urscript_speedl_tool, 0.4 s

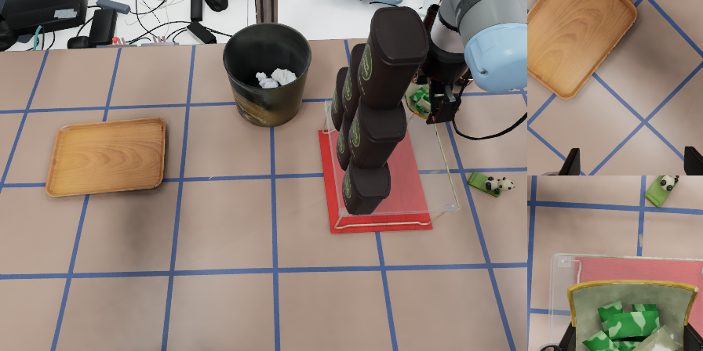R 305 565 415, 14 99 2, 7 1 -100, 83. L -474 468 235, 0 100 0, 70 -1 -71, 87. Camera 804, -3 91 42, 100 4 0

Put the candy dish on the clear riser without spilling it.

speedl(in_tool([0.001, -0.043, 0.062, 0.00, 0.00, 0.03]), a=5) # right
rq_move(132) # right
speedl(in_tool([0.000, 0.000, 0.000, 0.00, 0.00, 0.00]), a=5) # left
rq_move(1) # left
